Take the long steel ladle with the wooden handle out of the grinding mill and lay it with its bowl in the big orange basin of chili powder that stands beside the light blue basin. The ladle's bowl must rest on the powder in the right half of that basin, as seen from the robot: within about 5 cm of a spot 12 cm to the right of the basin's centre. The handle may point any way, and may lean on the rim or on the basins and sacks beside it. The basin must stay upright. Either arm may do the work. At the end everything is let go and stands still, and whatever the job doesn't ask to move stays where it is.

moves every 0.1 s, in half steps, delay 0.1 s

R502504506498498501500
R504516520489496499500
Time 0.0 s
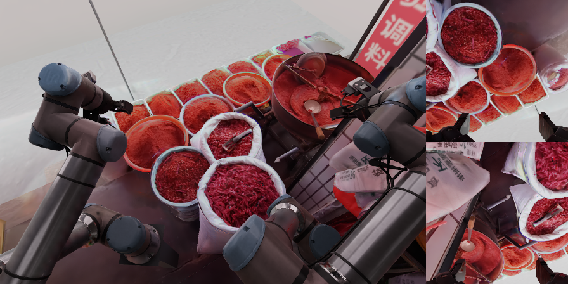C558 R614654373503587550400501504088 L412657382500589546400498504087

R505534544479490498500
R504556576465484494500
R494584612455478488500
R477612647447472483500
R452638675444468473500
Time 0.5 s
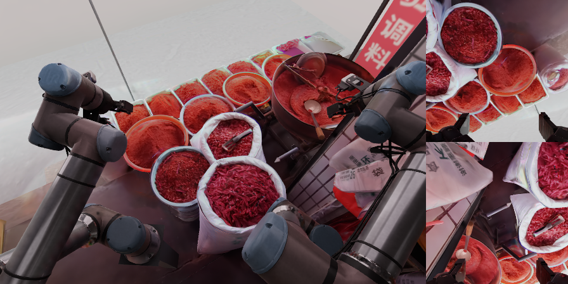C558 R615662382502593536400503496088 L412657382500589546400498504087

R421658691444466465500
R426628651458472471500
R405634650462472465500
R393632636469472465500
R389626623475474466500
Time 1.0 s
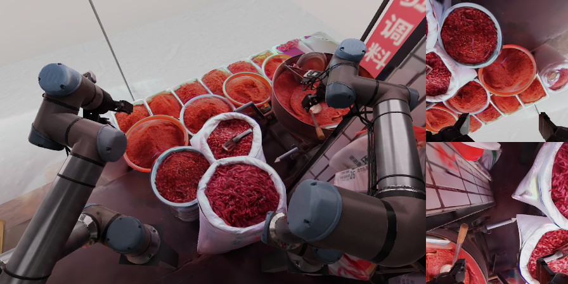C558 R604682407513598512404515479088 L412657382500589546400498504087

R402604598481478470500
R428572567487486479500
R454544541494492487500
R475524522496496493500
R487512512
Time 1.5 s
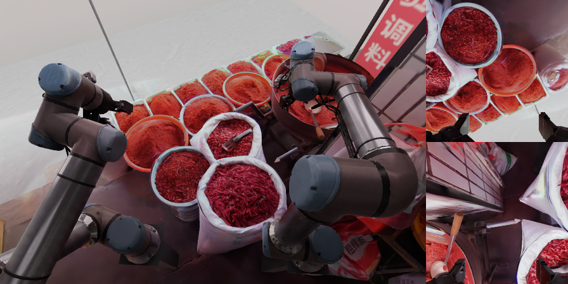C558 R593695418524597506408525469088 L412657382500589546400498504087

R493504506
R497502503
hold
hold
hold
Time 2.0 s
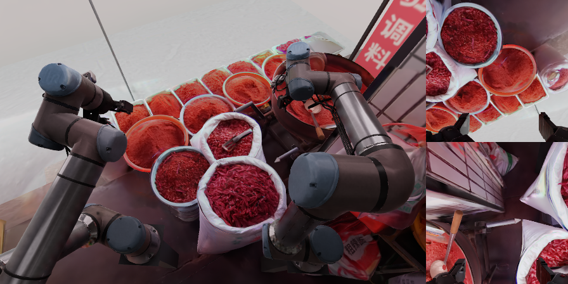C558 R592696419525597505409525468088 L412657382500589546400498504087

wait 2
R511508507499502498500
R537532525497506490500
R574572551492514481500
R618616580486522469500
R658662601481530458500
R633638583483526463500
R653668586481528456500
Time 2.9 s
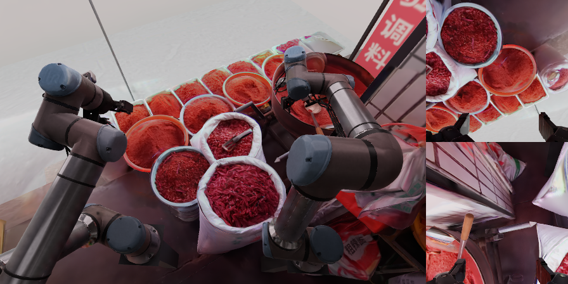C558 R606710429538592496410536475088 L412657382500589546400498504087

R666692582481528449500
R636658564484522459500
R647682558484522453500
R648692548484522453500
R647700539483520451500
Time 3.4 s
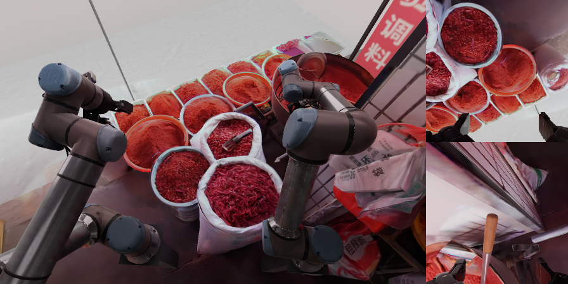C558 R628736440557580482418554482088 L412657382500589546400498504087

R634690529484518455500
R606652518489512464500
R570604510493508475500
R541562504495504485500
R521532502498502492500
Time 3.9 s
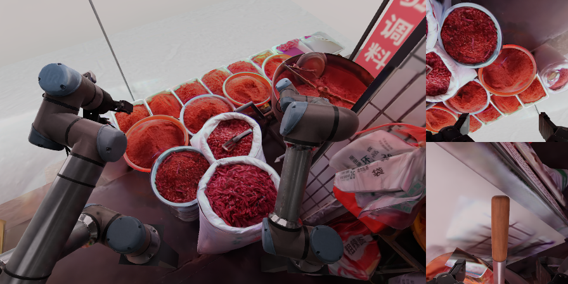C558 R644759443569567473428568483088 L412657382500589546400498504087

R511516501
R506506500
R502504501
hold
hold
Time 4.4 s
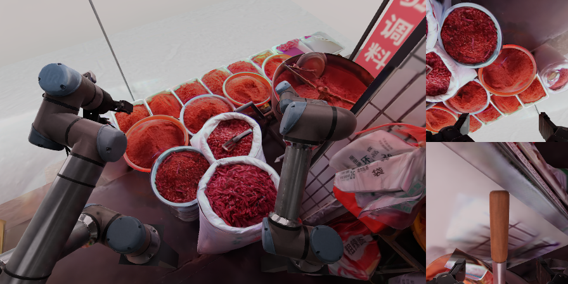C558 R646761443570565472429569483088 L412657382500589546400498504087

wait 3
R517514493
R554550478
R589582461
R597592454
R578574460
R552550472
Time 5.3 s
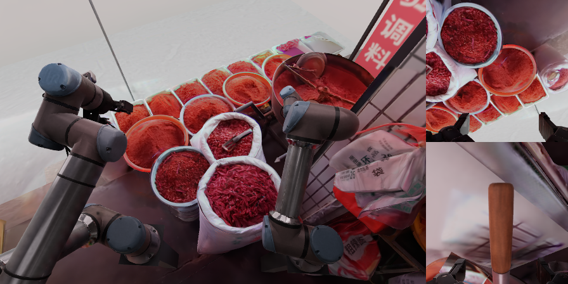C558 R655770440570565472429569484088 L412657382500589546400498504087

R528528483
R514514490
R507508494
R503504495
hold
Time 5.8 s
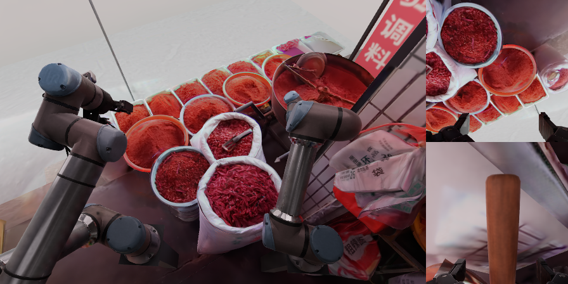C558 R659773438570565472429569484088 L412657382500589546400498504087

hold
hold
hold
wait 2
R499498502500500500460
R499498502500500500460
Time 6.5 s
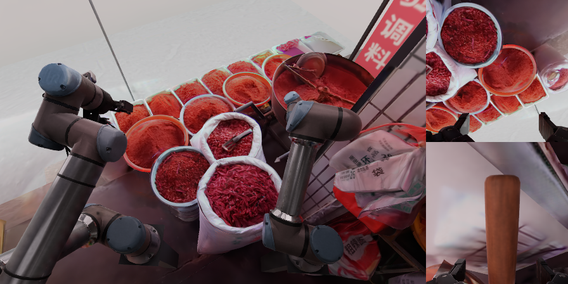C558 R659773437570565472429569483088 L412657382500589546400498504087

R499498502500500500460
hold
R501498502500500500460
R500500500500500500460
R500500500500500500460
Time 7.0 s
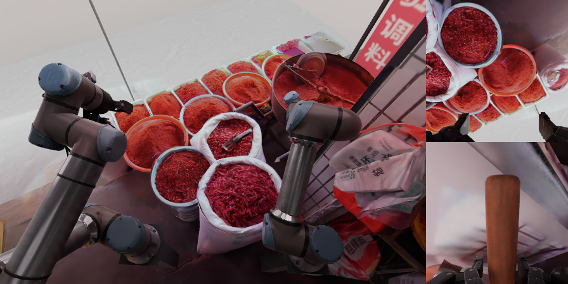C558 R659773437570565472429569483048 L412657382500589546400498504087

R500500500500500500460
R500500500500500500465
R500500500500500500471
R500500500500500500471
R500500500500500500471
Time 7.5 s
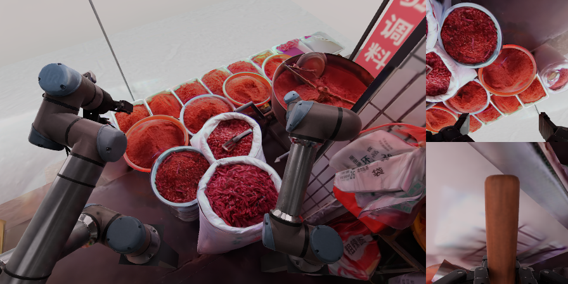C558 R659773438570565472429569483029 L412657382500589546400498504087

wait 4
R500490500
R498478501
R494454500
R490432503
R480404502502498501490
R471384502502496501490
R457362502501490504490
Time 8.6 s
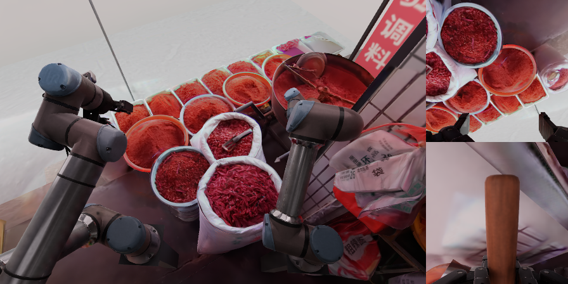C558 R657764438570566472429569483029 L412657382500589546400498504087

R444348502501486504490
R430340502501482504490
R419336501501480502490
R435374499501484502490
R429376498501482502490
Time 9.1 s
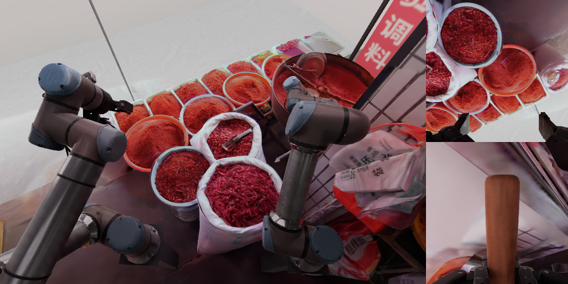C558 R648742438571567478430568478029 L412657382500589546400498504087

R422376498501480502490
R408366500501476502490
R398358501500472500490
R390354502500470500490
R415388500500476500490
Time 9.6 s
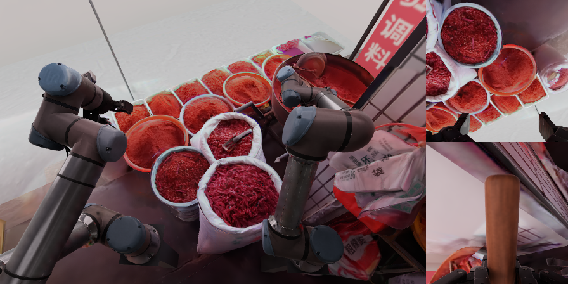C558 R635723439573567487432567470029 L412657382500589546400498504087

R412388499500476500490
R406388499500474500490
R396378500500472500490
R391378499500470500490
R392378501500470500490
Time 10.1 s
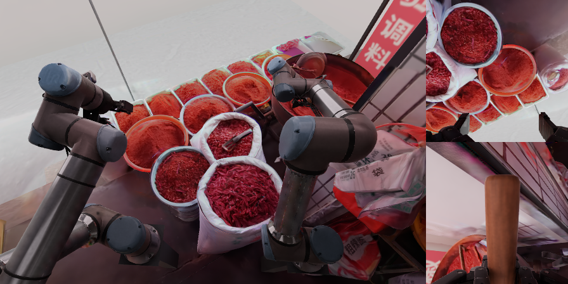C558 R621705439574567497437567461029 L412657382500589546400498504087

R406396501500474500490
R421412501500478500490
R444438500500484500490
R465460500500490500490
R481478499
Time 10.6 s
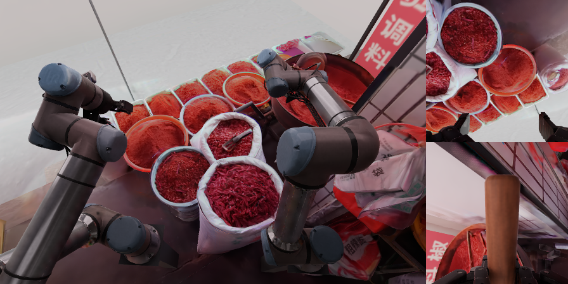C558 R609692439574567505442567453029 L412657382500589546400498504087

R489488499
R496492499
R498494501
R500496500
hold
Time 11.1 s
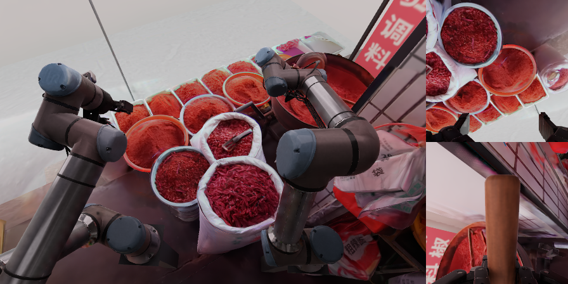C558 R607691439574567506443567452029 L412657382500589546400498504087

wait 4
R493506506501498502490
R475518520501490502490
R444538542499480502490
R404564568497466503490
R360590590492452502490
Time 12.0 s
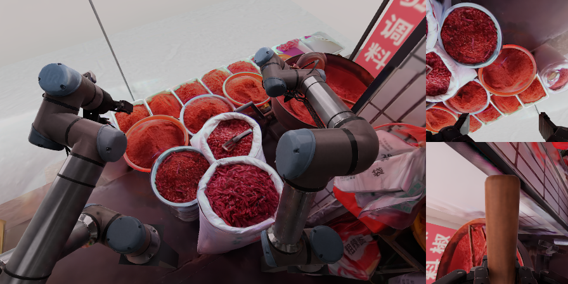C558 R604693442573568510445567450029 L412657382500589546400498504087

R319612606492438502490
R279630614492426500490
R319606587494440500490
R293616583493434498490
R269626573494426495490
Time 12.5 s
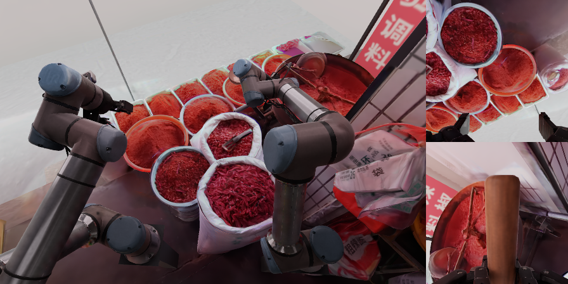C558 R577709457566569530463564433029 L412657382500589546400498504087

R312602554494440495490
R280618547496432493490
R260626534497426490490
R304602523498440492490
R284612510499434490490
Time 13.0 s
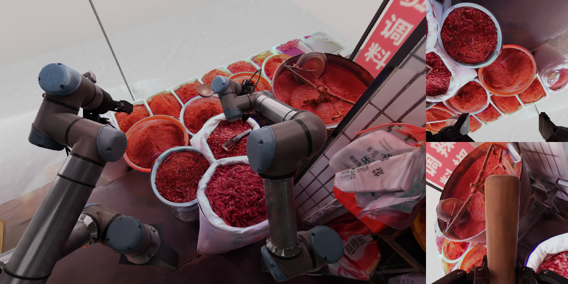C558 R544726465553568550491563423029 L412657382500589546400498504087

R275616496500432487490
R321594493501446489490
R311598481501442489490
R316594471503444489490
R320592464503444489490
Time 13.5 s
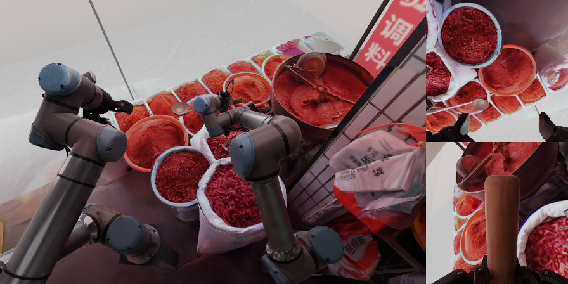C558 R515740465539565565518563425029 L412657382500589546400498504087

R340584460505450488490
R377566466503462491490
R417544475502474493490
R452528485501486496490
R474516491501492498490
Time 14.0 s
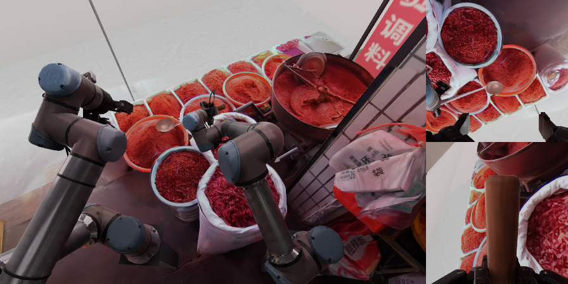C558 R496750460528562573537563432029 L412657382500589546400498504087

R488510495
R493508498
R497506497
R499506498
R499504498
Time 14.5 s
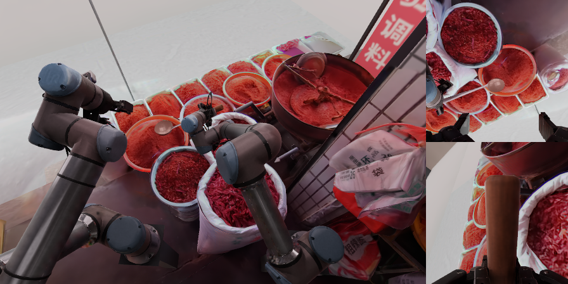C558 R494751460527562574538564433029 L412657382500589546400498504087

hold
hold
hold
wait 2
R508552506
R524652510499502498490
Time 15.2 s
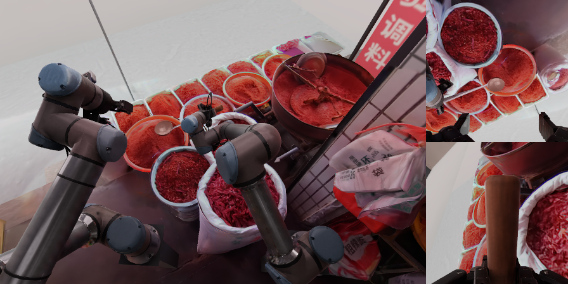C558 R494752459527562574538563433029 L412657382500589546400498504087

R533702511
R530678510
R523628506
R513572502
R507534502
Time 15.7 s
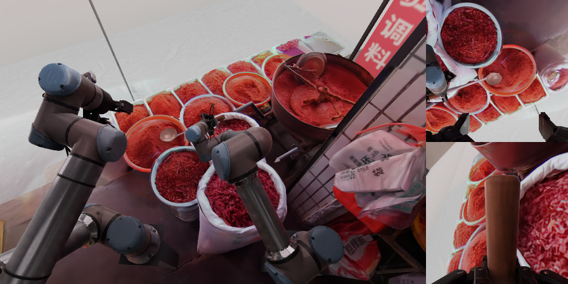C558 R498775460528562573538563432029 L412657382500589546400498504087

R503514503
R501504502
hold
R498494501
R498494501
